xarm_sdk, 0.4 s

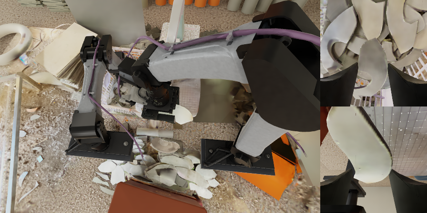R 117 -12 542, -4 -9 -99, 99 -11 -3, 68. L 452 309 159, 35 12 -93, 27 -96 -2, 53. Camera -85 -10 1063, 39 8 -92, 10 -99 -5
right.set_servo_cartesian([116.5, -11.6, 542.1, -178.1, 5.6, 83.9])
right.set_gripper_position(669)
left.set_servo_cartesian([452.3, 308.8, 158.7, -178.6, -21.7, 15.2])
left.set_gripper_position(522)

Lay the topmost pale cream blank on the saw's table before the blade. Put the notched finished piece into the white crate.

right.set_servo_cartesian([144.6, -4.6, 530.1, -178.6, 8.1, 87.3])
right.set_gripper_position(555)
left.set_servo_cartesian([438.4, 308.1, 118.9, -178.2, -19.8, 15.1])
left.set_gripper_position(403)
